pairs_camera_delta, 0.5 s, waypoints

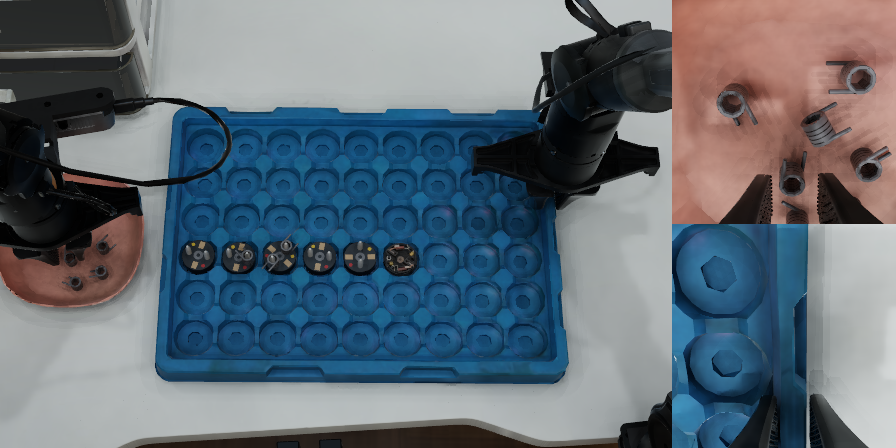R 203 -30 1041, 0 40 92, 100 1 0, 12. L -252 22 1016, 0 41 91, 98 -18 8, 18. Camera 970, 0 -40 -91

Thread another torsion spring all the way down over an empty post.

R: position x=+0 y=+0 z=+0 rotation rx=-0.1 ry=+0.1 rz=+0.1 grip=-12 | L: position x=+0 y=+5 z=+11 rotation rx=+0.0 ry=+0.1 rz=+0.5 grip=+1
